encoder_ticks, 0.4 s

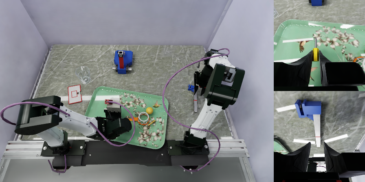R joints -19 109 79 -60 -2 -8, 298 -404 65, 1 3 -100, -17 -99 -3, 34. L joints -82 91 30 10 -70 -49, 194 55 73, 96 -6 -27, -6 -100 0, 15. Camera -197 -38 878, 53 -2 -85, -1 -100 1
1829,3290,2945,1369,2028,1951,34,1118,3087,2395,2163,1251,1486,15

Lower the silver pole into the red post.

1836,3315,2896,1468,2035,1953,34,1118,3087,2395,2163,1251,1486,0
